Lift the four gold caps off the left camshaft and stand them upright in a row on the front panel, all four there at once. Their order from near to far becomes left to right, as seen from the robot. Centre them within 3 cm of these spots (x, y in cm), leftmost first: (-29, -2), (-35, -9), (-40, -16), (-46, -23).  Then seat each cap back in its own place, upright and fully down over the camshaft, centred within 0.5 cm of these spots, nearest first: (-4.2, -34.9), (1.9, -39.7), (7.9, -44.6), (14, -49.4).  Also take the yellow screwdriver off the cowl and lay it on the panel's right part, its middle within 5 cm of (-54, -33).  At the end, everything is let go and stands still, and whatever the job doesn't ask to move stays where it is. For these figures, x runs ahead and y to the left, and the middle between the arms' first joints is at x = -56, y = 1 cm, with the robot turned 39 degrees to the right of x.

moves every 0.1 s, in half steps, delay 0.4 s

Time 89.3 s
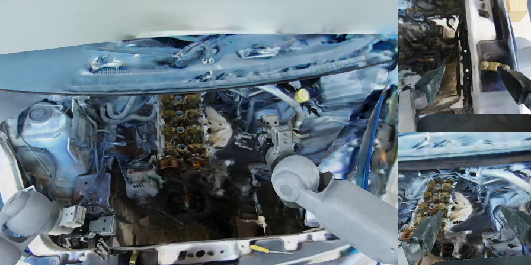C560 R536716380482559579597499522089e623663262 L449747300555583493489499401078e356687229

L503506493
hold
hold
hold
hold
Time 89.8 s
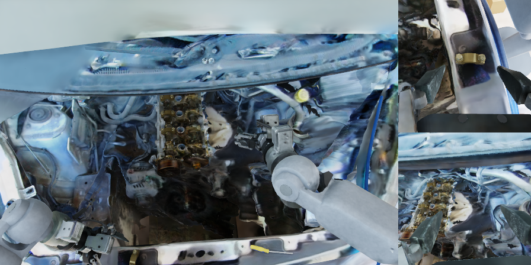C560 R536716380482559579597499522089e623663262 L448750293553584486478498403078e355690226

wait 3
L505510498
L512520496
L523534492
L528542490e507460520
L522534490e506466518
L510522491
L506508496498500499460
L503502499500500500460
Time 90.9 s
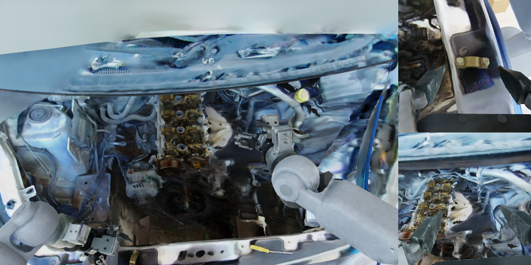C560 R536716380482559579597499522089e623663262 L452756292553584487478499403078e356687228

L500500500500500500468
L499500502500500500484
L499500502500500500484
L499500502500500500483
hold
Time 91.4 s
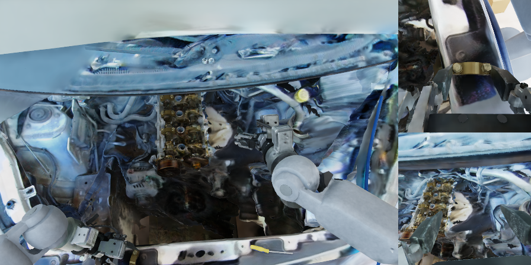C560 R536716380482559579597499522089e623663262 L454759291553583486477498403054e356684230

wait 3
L497488501
L498474499
L503450508502496501490
L504436517502494501490
L506444548502478501490
L510458576502464501490
L513476592502456501490e521434522
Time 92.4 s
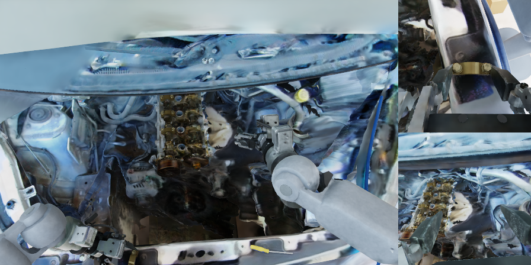C560 R536716380482559579597499522089e623663262 L454754291553583486478497402054e357681230

L515488599500452500490e528424531
L513502599499450502490
L513506599499450502490
L516506596499452502490e543428553
L517506598499452502490e556416558
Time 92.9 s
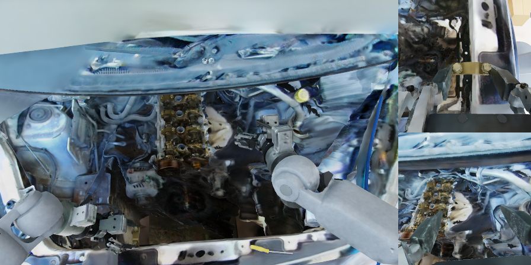C560 R536716380482559579597499522089e623663262 L457744310555583504510498401054e361670234

L513506599499450502490
L515506599499450502490
L517506598499452502490e582426573
L519504599502452501490e596424575
L511506602501450503490
